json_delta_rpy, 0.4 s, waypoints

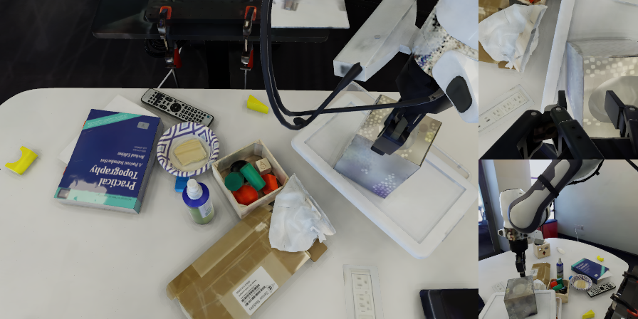R 566 296 275, -1 0 -100, -79 61 0, 45. Camera 810 64 687, -45 0 -89, 1 100 0

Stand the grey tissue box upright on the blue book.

{"arm": {"position": {"x": 9.2, "y": 14.0, "z": -7.4}, "rotation": {"roll": 0.2, "pitch": -0.5, "yaw": 2.7}}}
